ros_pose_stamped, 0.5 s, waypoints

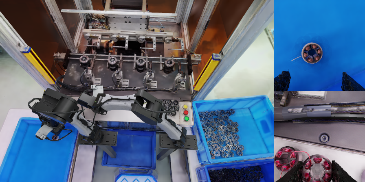R 216 243 168, 58 20 -79, 18 -98 -11, 36. L 30 501 86, -29 29 -91, 41 90 15, 63. Camera -196 6 1076, 47 1 -88, 4 -100 1
right_pose: {position: {x: 0.2160, y: 0.2435, z: 0.1683}, orientation: {x: -0.943, y: -0.069, z: -0.316, w: 0.083}}
right_gripper: {position: 0.0356}
left_pose: {position: {x: 0.0304, y: 0.5008, z: 0.0858}, orientation: {x: -0.193, y: -0.959, z: -0.115, w: 0.175}}
left_gripper: {position: 0.0626}

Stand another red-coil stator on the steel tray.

right_pose: {position: {x: 0.2223, y: 0.2240, z: 0.1501}, orientation: {x: -0.944, y: -0.081, z: -0.319, w: 0.023}}
right_gripper: {position: 0.0244}
left_pose: {position: {x: 0.0304, y: 0.5009, z: 0.0860}, orientation: {x: -0.190, y: -0.959, z: -0.117, w: 0.173}}
left_gripper: {position: 0.0621}
